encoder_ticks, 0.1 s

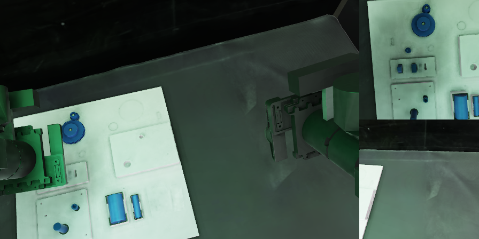R joints 1 72 71 -40 0 0, 340 -244 236, 76 1 -65, 1 -100 0, 73. L joints -9 113 114 -72 -1 0, 399 192 181, 31 -3 -95, -14 -99 -2, 74. Camera 182 -7 757, 41 -11 -91, -31 -95 -2
2057,2867,2860,1592,2049,2050,73,1948,3335,3344,1224,2033,2046,74

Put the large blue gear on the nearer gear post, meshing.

2057,2867,2860,1592,2049,2050,73,1944,3288,3339,1219,2044,2046,74
